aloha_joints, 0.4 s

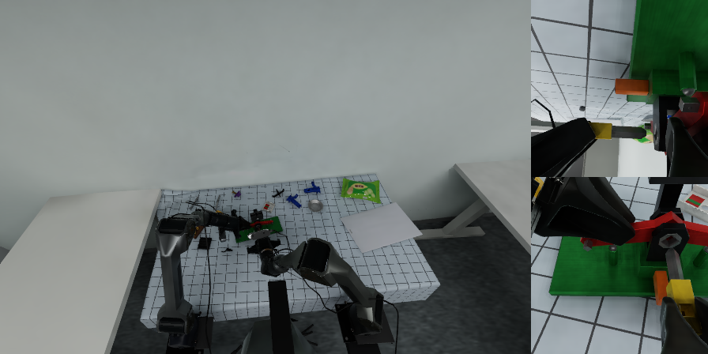R joints 65 127 -58 74 -41 -32, 318 33 73, 78 16 -60, 20 -98 1, 14. L joints -5 127 -67 -77 51 -46, 388 94 71, 15 -75 -64, 98 20 -1, 10. Camera -113 7 984, 66 -1 -75, -5 -100 -3
[-0.095, 2.213, -1.164, -1.341, 0.884, -0.805, 0.10, 1.130, 2.221, -1.014, 1.287, -0.713, -0.559, 0.14]

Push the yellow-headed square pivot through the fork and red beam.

[-0.097, 2.207, -1.162, -1.342, 0.878, -0.806, 0.00, 1.112, 2.231, -1.037, 1.284, -0.703, -0.575, 0.00]
